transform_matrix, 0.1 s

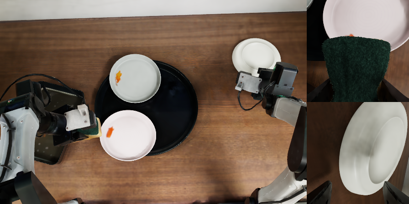R 446 -354 45, 71 -14 -69, 68 -12 72, 56. L 253 243 123, 10 -48 -87, -98 -20 0, 49. Camera 22 37 905, 37 -1 -93, -3 -100 0
right matrix: 0.190 0.682 0.706 0.446 0.982 -0.124 -0.144 -0.354 -0.010 0.721 -0.693 0.045; gripper: 0.056
left matrix: 0.170 -0.980 0.101 0.253 -0.855 -0.198 -0.480 0.243 0.490 -0.004 -0.872 0.123; gripper: 0.049

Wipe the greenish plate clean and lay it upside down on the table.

right matrix: 0.153 0.645 0.748 0.445 0.988 -0.098 -0.118 -0.350 -0.003 0.758 -0.653 0.088; gripper: 0.057
left matrix: 0.171 -0.980 0.102 0.253 -0.855 -0.199 -0.479 0.243 0.490 -0.005 -0.872 0.123; gripper: 0.045
